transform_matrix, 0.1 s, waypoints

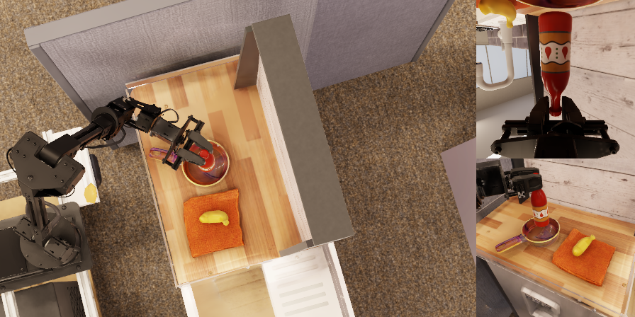R 305 79 143, 72 -69 0, 69 72 -2, 16. Camera 316 -136 1488, 3 14 -99, 97 -24 0
matrix: -0.013 0.690 0.724 0.305 -0.014 0.724 -0.690 0.079 -1.000 -0.020 0.000 0.143; gripper: 0.016

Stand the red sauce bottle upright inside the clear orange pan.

matrix: -0.002 0.690 0.724 0.304 0.006 0.724 -0.690 0.080 -1.000 0.003 -0.005 0.144; gripper: 0.000
